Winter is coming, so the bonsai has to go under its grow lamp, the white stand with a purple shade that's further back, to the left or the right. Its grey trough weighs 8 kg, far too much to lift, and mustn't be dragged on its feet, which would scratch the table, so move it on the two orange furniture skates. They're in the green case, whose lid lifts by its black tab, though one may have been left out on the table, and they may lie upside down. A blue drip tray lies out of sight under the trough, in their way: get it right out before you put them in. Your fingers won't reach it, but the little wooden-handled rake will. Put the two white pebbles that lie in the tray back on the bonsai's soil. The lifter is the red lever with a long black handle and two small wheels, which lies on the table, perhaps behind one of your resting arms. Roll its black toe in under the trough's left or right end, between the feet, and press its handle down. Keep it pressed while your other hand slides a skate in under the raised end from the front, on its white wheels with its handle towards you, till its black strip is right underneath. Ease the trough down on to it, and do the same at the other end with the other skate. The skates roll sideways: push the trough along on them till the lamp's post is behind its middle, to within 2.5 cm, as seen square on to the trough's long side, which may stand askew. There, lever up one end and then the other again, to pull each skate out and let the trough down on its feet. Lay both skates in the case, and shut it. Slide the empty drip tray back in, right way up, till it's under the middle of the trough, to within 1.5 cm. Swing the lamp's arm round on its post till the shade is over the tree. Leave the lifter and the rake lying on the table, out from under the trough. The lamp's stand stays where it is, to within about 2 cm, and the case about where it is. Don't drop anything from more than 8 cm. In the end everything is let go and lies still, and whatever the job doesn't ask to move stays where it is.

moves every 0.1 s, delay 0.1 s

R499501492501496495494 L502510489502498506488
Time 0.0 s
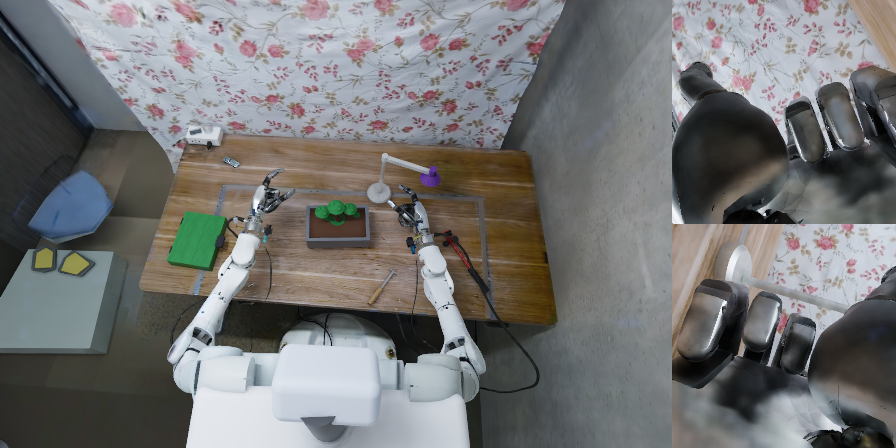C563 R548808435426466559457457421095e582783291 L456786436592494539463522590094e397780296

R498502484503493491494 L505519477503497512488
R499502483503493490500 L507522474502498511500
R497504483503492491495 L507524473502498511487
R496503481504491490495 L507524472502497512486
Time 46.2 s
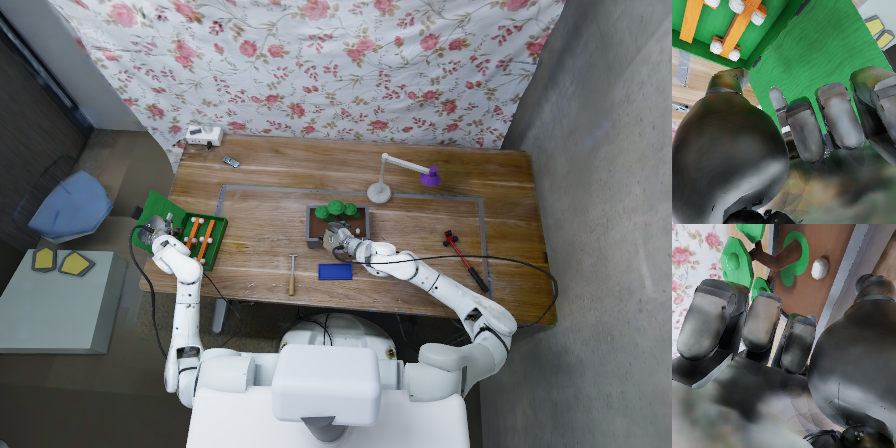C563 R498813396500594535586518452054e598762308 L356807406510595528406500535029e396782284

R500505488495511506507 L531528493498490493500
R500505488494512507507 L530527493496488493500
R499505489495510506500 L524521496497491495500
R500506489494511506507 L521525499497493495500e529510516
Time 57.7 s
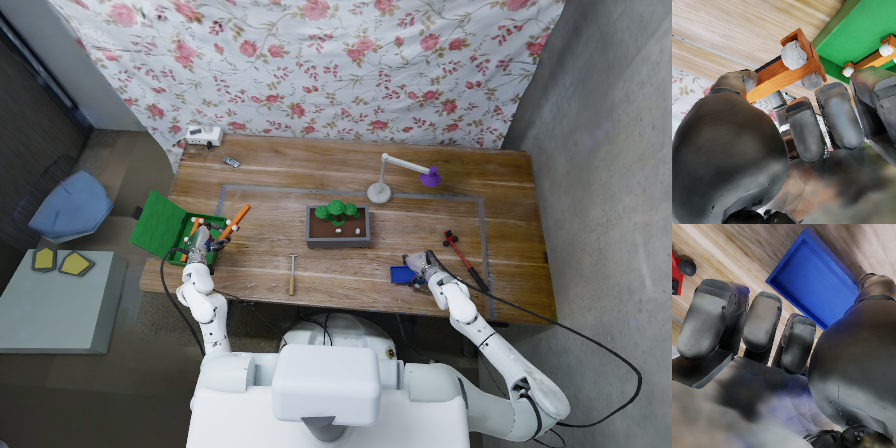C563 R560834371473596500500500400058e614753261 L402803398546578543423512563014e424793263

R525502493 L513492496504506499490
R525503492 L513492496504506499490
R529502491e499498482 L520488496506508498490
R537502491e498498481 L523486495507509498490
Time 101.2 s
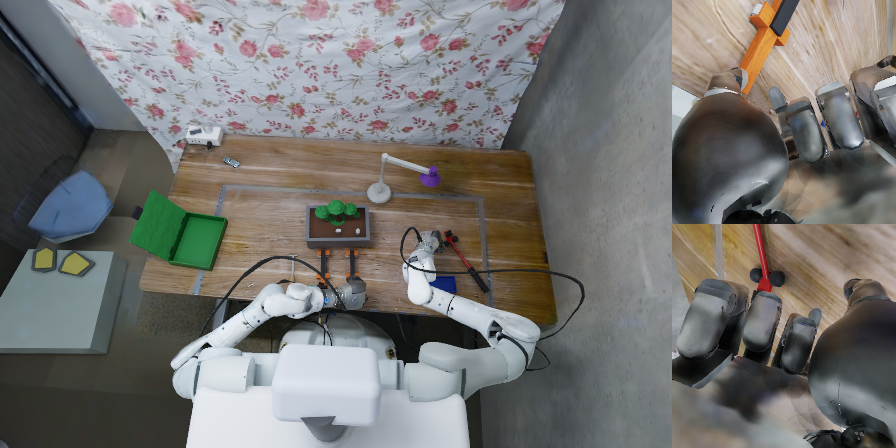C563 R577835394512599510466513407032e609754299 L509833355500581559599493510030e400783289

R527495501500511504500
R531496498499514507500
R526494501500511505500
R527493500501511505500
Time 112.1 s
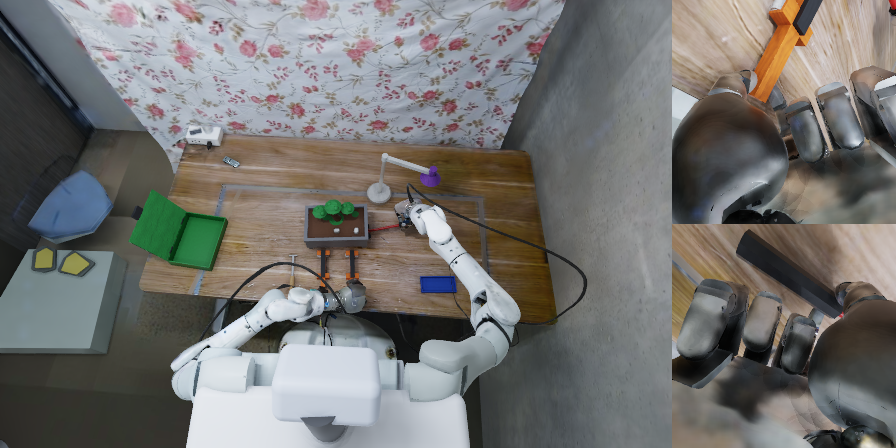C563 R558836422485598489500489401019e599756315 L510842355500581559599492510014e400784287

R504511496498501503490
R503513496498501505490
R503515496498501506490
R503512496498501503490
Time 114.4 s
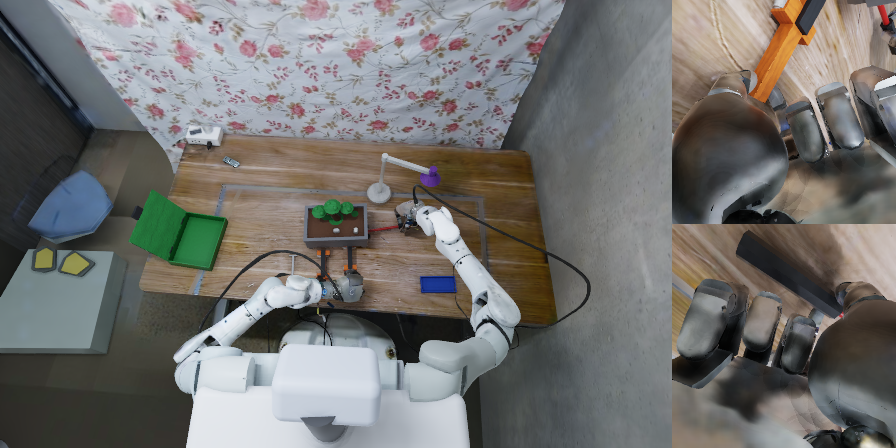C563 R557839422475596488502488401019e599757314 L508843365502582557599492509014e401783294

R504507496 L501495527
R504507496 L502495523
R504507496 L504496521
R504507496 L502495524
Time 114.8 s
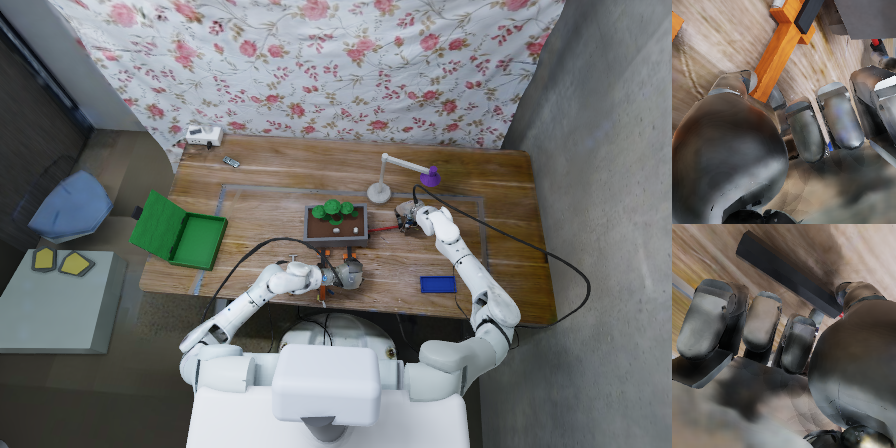C563 R557839422475596488502488401019e599757314 L508842374502582557599492510014e404782301

R504507496 L503495520
R504507496 L503496515
R504507496 L504496512
R504507496 L503496509
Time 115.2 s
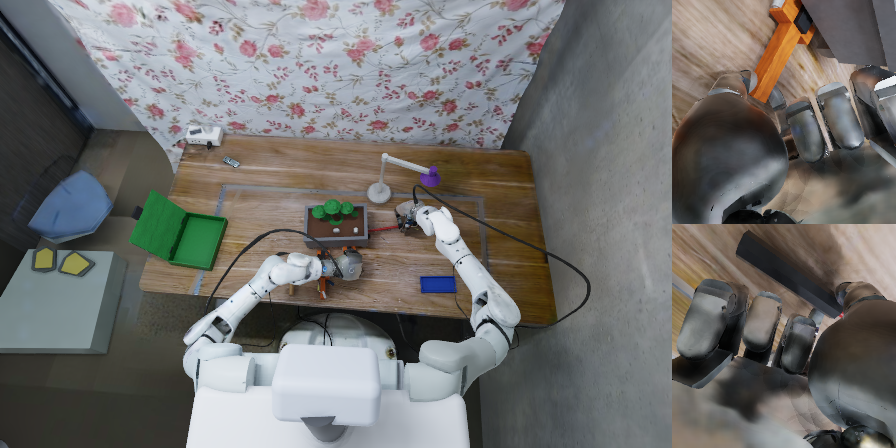C563 R557839422475596488502488401019e599757314 L508842383501582557599492510014e406781306

R504507496 L503496508
R504507496 L503497508
R504507496 L504498508
R504507496 L504497508
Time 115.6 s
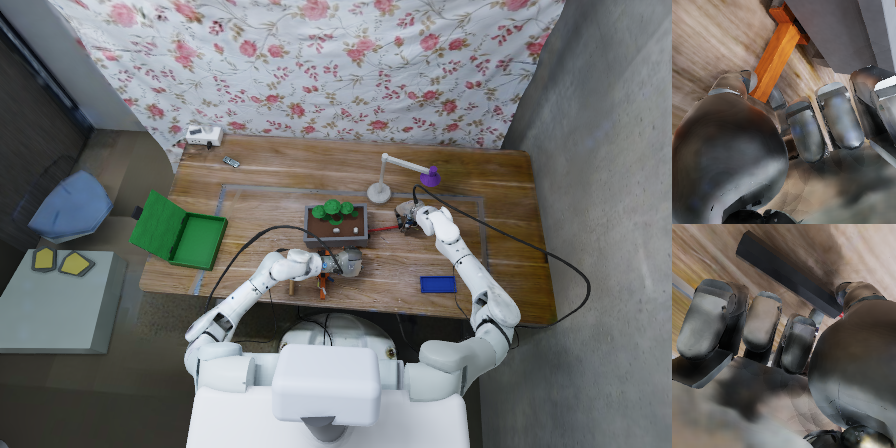C563 R557839422475596488502488401019e599757314 L508842386501582557599492510014e407781308

R504507496 L504497506e499496507
R504507496 L503497503
R504507496 L502497501
R504507496 L501497501
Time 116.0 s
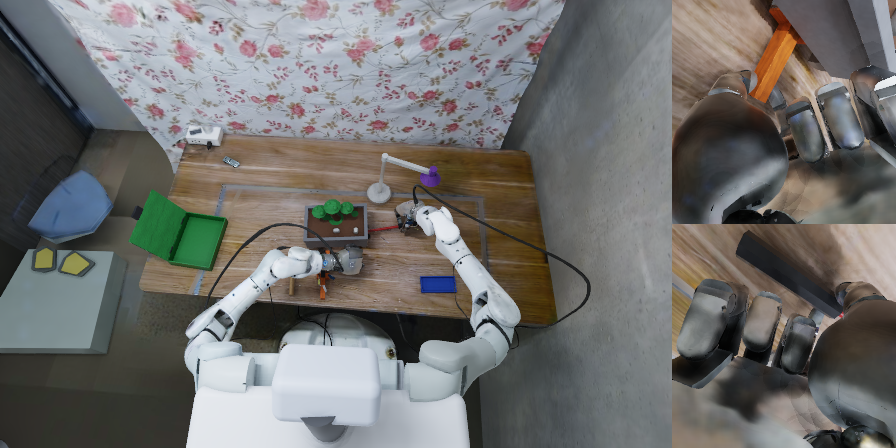C563 R557839422475596488502488401019e599757314 L508842387502582557599491510014e408780310

R504507496 L502497501
R504507496 L503497501
R504507496 L502498500
R504507496 L502498500
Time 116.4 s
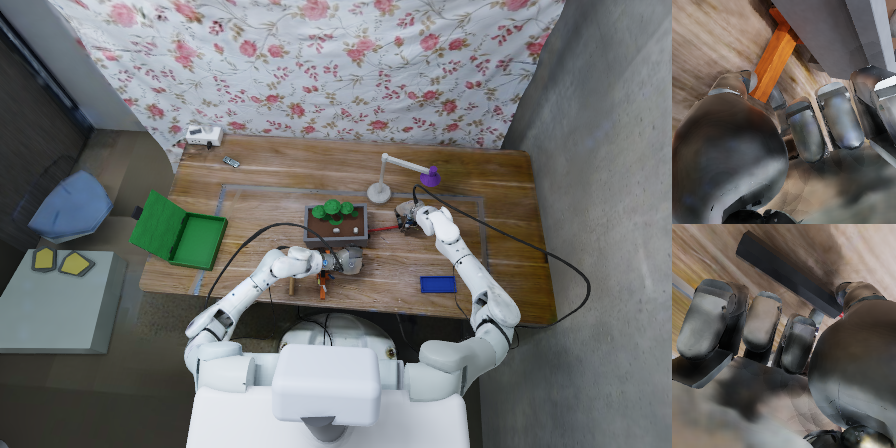C563 R557839422475596488502488401019e599757314 L509842387502582557599491509014e407780310

R504507496 L502498500
R504507496
R504507496
R504507496
R504507496
R504507496
R504507496
R504507496
R504500496500500494490
R505492496500500488490
R504489496500501486490
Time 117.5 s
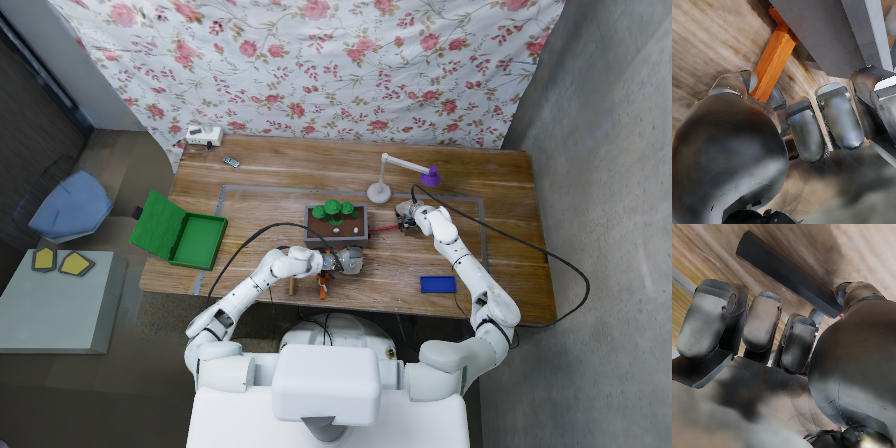C563 R558837422480597489502489401019e599756314 L509842387502582557599491509014e408780310

R503490496500501487490
R502491495500501487490
R501491495500501487490
R500491495500501486490
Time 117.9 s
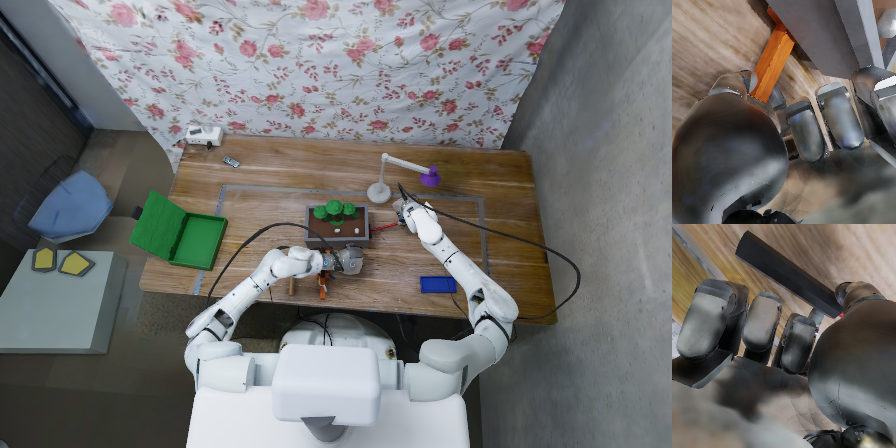C563 R558832422496599490499490400019e598756316 L509842387502582557599491509013e408780310

R497490496500500485490
R489487498501499487490 L499500500501500500523
R488488498501499489490 L499500500501500500523
R502493500500499493490 L499500500500499500516
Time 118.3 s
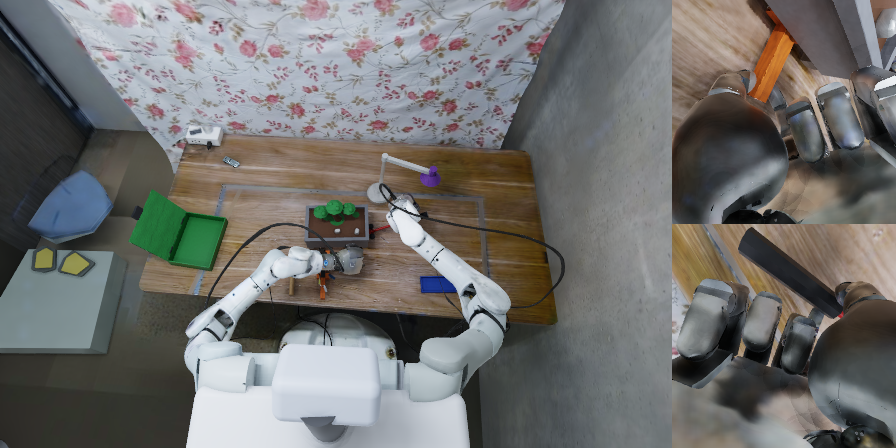C563 R558827421519598490495491401019e594755321 L509841387502582558599491509022e408780310

R514497502500499497490 L499503498
R519499502 L500503498
R517499502 L500502499
R513500502
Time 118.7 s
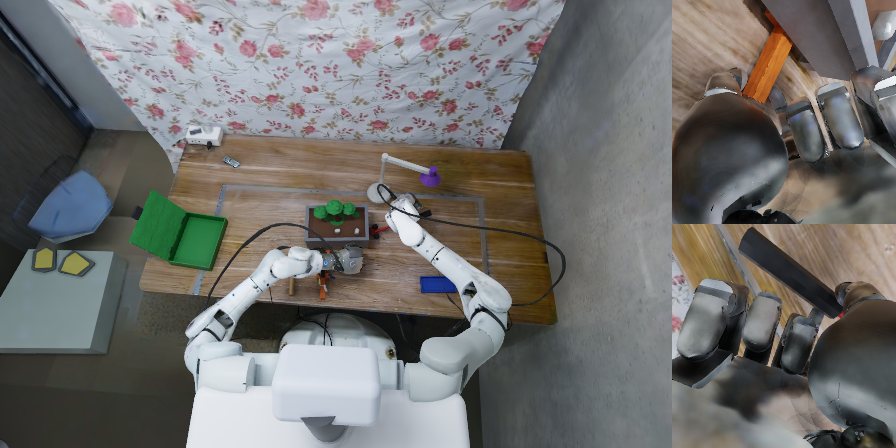C563 R563825421524597490496491400019e594754321 L509841388502582558599491510030e407780310

R512500502
R510500501e506493500
R509500500e506493500
R509498501
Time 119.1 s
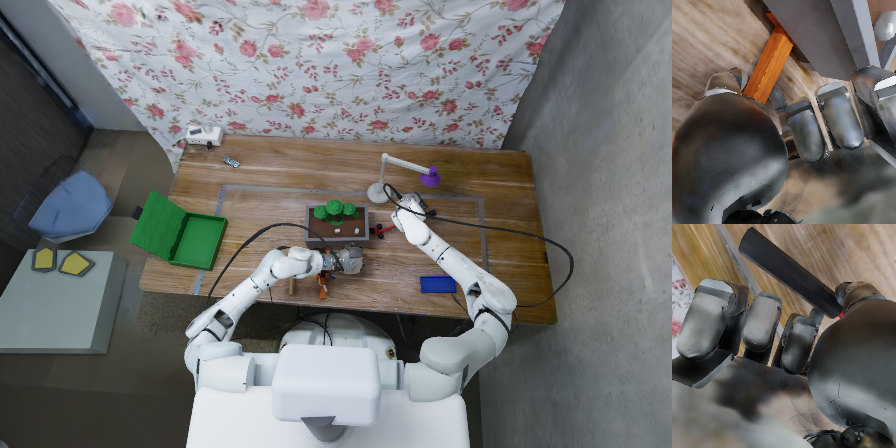C563 R566825421523597490496491401019e596752320 L509841388502582558599491510030e407780310

R507498502
R507499501
R505500501
R503500501
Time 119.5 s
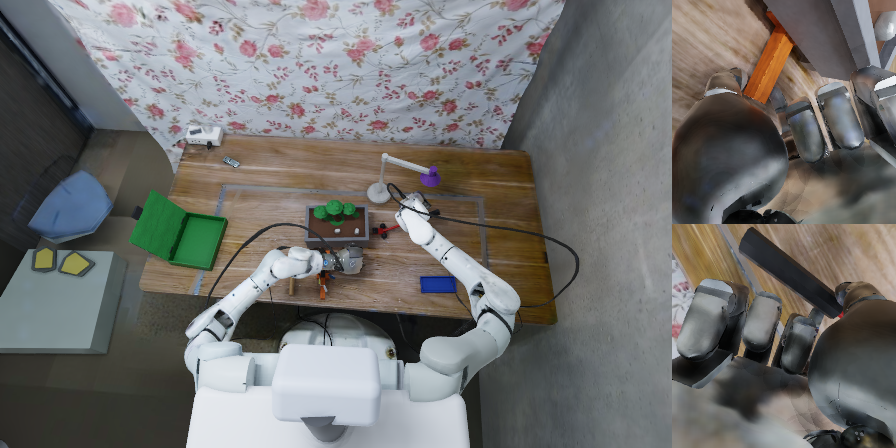C563 R569825421524597490496491400019e598751320 L509841388502582558599491510030e407780310

hold
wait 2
R506487496 L501489489
R512474491 L501478479
R508474491500494500490 L501468479500502498500
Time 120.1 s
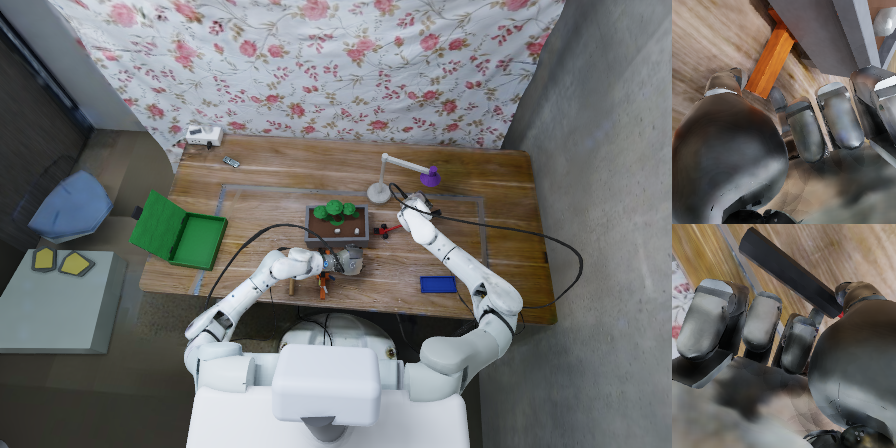C563 R571822420523597490496490401019e600749318 L509839385501582557599492510030e407780309

R499482491500488500490 L497465486500503496500
R495489490500487500490 L495466492501503496500
R493491490500488500490 L493465499500503496500
R490492490499488499490 L493464503499503495500
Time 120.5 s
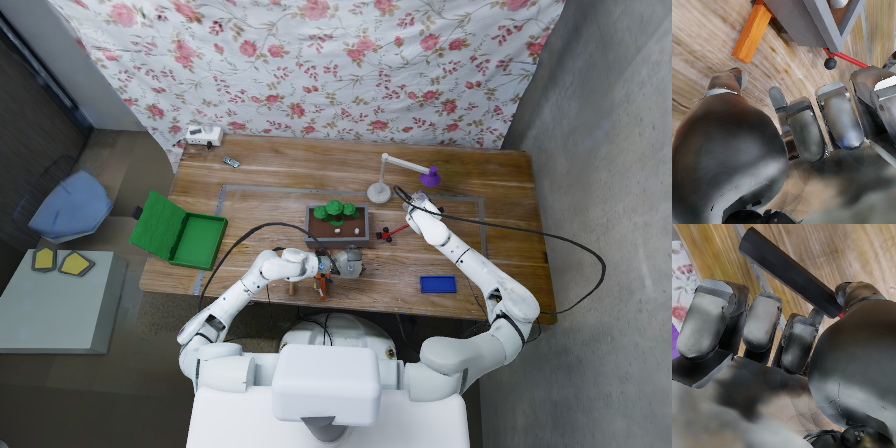C563 R571816416524597493511490401019e606744314 L509826378508583556599486506030e402778307

R488492489499487499490 L492460510500502494500
R486491489499487499490 L493459510499502495500
R485491488499487499490 L493460510498502496500e491484517
R483490489499487499490 L493460512499501496500e491482518
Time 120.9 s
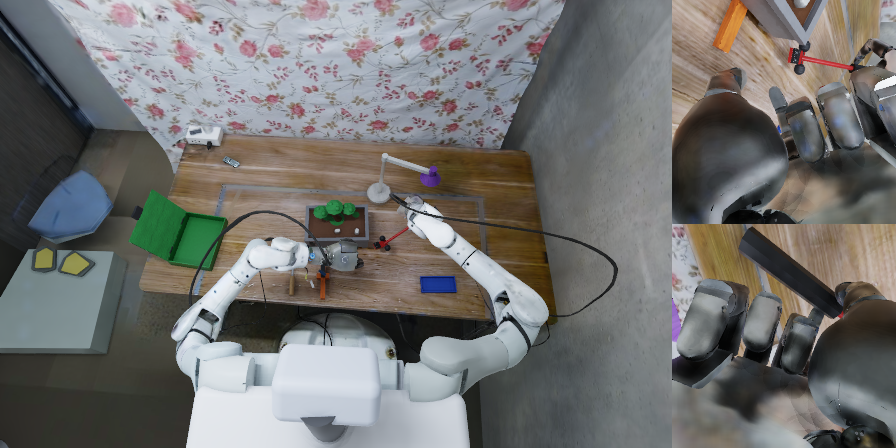C563 R565813411526596496529488405019e609741311 L507812378517584551598479503030e399775311

R482489488499488499490 L491462513498500498500
R481489487499488499490 L492462511497500499500
R480489487499487499490 L494460512498500499500
R479488486499487499490 L495459511497499499500
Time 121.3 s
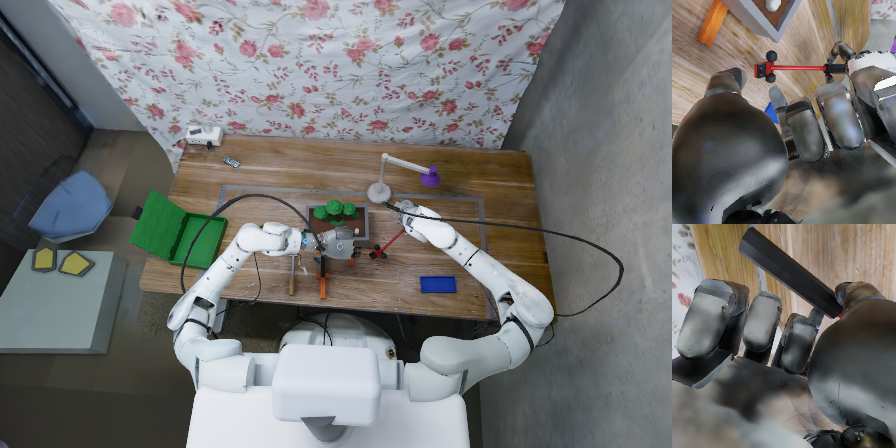C563 R558810406528596498545485412019e611738310 L505798381520586546597476503030e398768318

R478487485499487499490 L495459509496499500500e492471523
R478487485499487500490 L494459509496499501500e490467523
R478486485500487500490 L491462510496498503505
R478485485500487499490 L493461509496498502505
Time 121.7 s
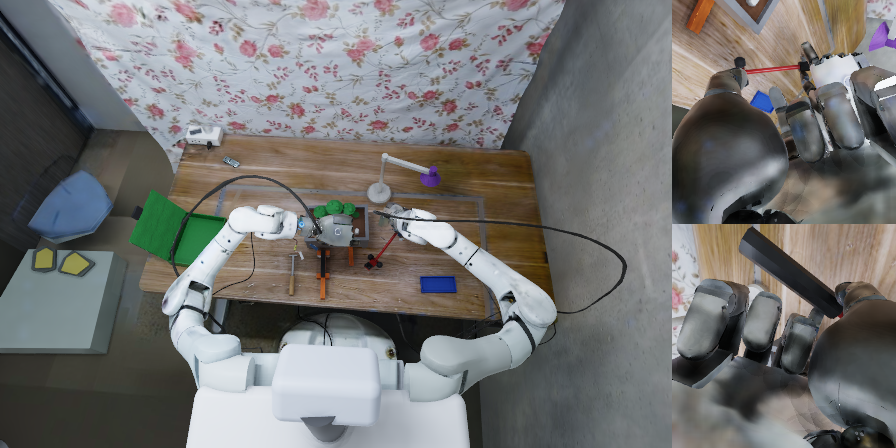C563 R549805400529596502560483422019e611736311 L504783382519590539597476506031e396759327

R477486484500487500490 L494460507496498502500
R477485483500487500490 L493461506495498503500
R477485482501487500490 L493461505495497503500
R478484483501487500490 L494461506495497503500
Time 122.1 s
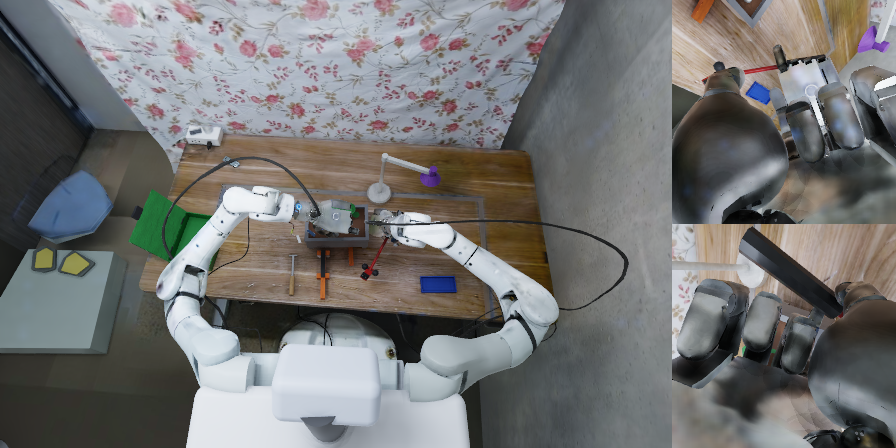C563 R539800393528596507574483435019e612734311 L502768383516594531597480511034e396747334

R478484481501487501490 L493461504494497504500
R478483482501487501490 L493460503494496505500
R479483481501487501490e499500502 L493460502494496505500
R474478478502485502490e499500502 L492456500492494506500
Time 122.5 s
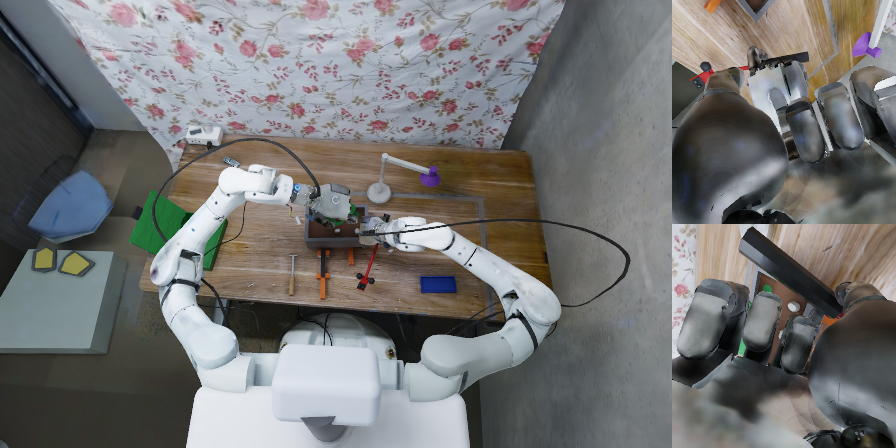C563 R530794386526596512585484449019e612732312 L499754383509597521598487517034e396735340

R468475473503482503490 L490452499490491508500
R469476475503483502490 L493474500493494506500
R474476481503485502490 L496498501497497504500e495478500
R477477484503487502490 L496514500496497504500e493485497
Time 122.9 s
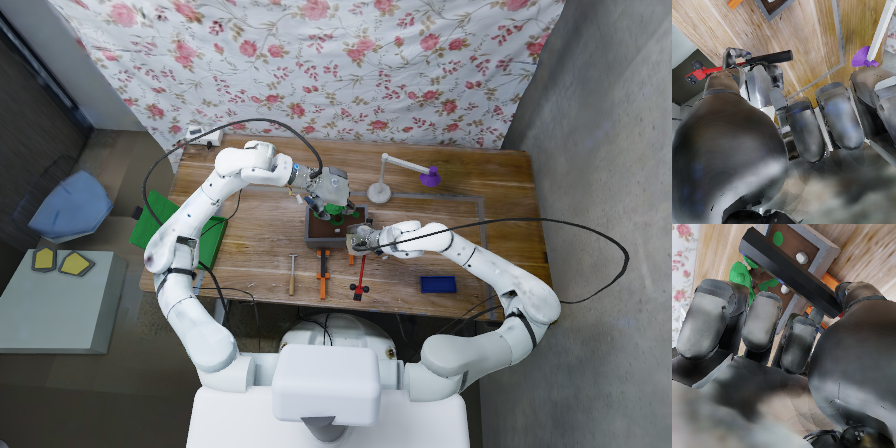C563 R519786377519596520594487469019e611731314 L496742382499600509596498526034e397723344

R477476486502488502490 L495508501498498503500
R475475487502488503490
R476475490503488503490 L501497500
R485483494502492501490 L501497500e495490497
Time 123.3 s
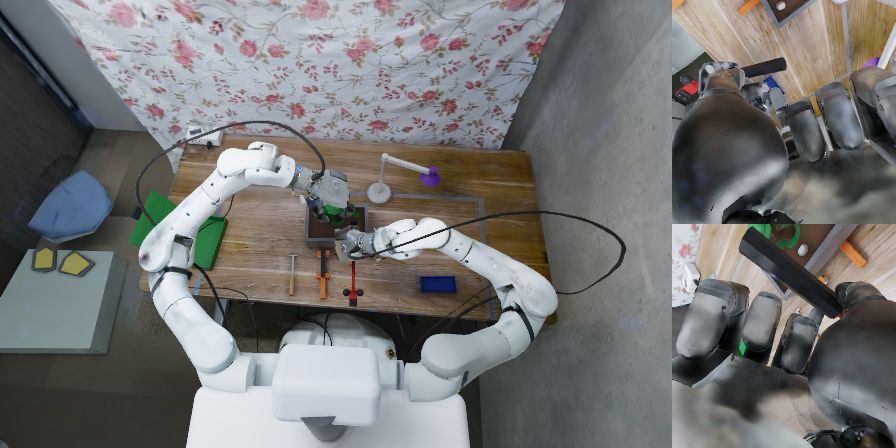C563 R509777371512596525599491486019e609729318 L495745383495600506596503529034e395720343

R487485496501495501490 L500497500e495489497
R487486498501495501490 L498499501
R488487498501495501490
R490489498500496501490
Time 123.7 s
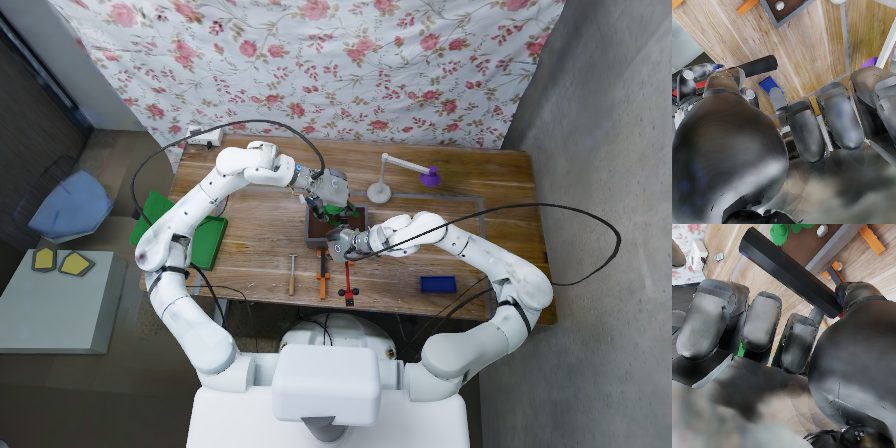C563 R504771369509596528600493494019e607727321 L495744383496600507596502529034e395717343

R491491497500496500490
R493494498500497500490 Le496492497
R494495499500498500490 Le496492497
R495495499500498500490 L498500500
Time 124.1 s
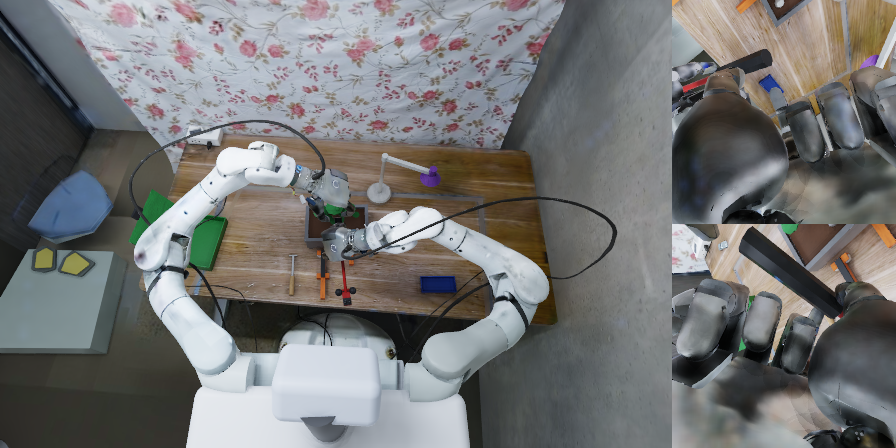C563 R501767369506596528600494499019e605725324 L496744383496600506596502528034e394716342

R495495498501497500490
R495495499
R496497499
R498499500
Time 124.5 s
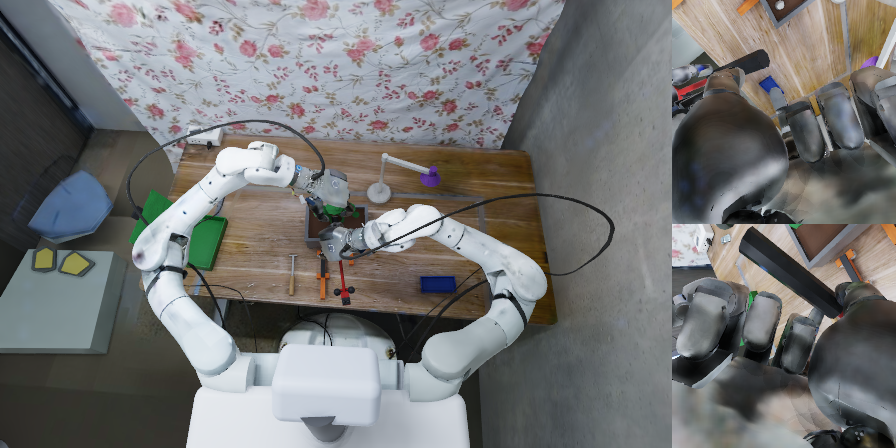C563 R499765368505596529600494502019e603725326 L495744383496600507596502528034e394715342

hold
hold
hold
L500507501
L499513502
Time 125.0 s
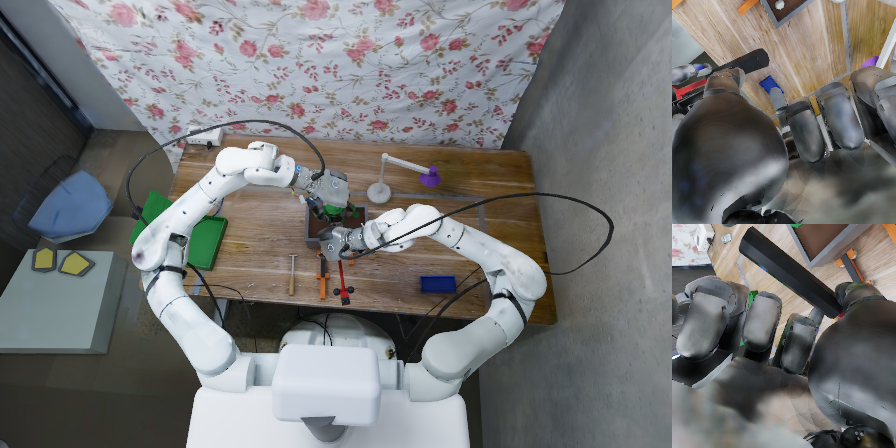C563 R498765368505596529600494502019e603725326 L495744383496600507596502528034e394716342

L498517501
L498515500499500499500
L499510500
L499509501
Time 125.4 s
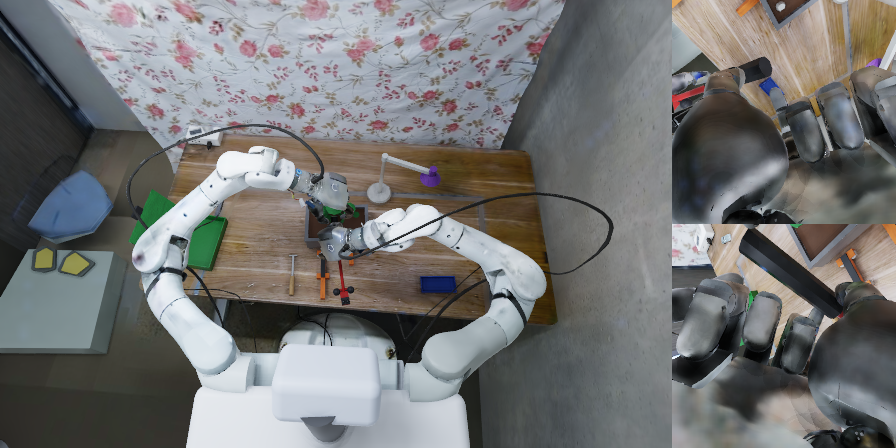C563 R498765368505596529600494502019e603725326 L495749383497600507596501528034e393718341

L499508501
L499509500
L499509500
L499508500
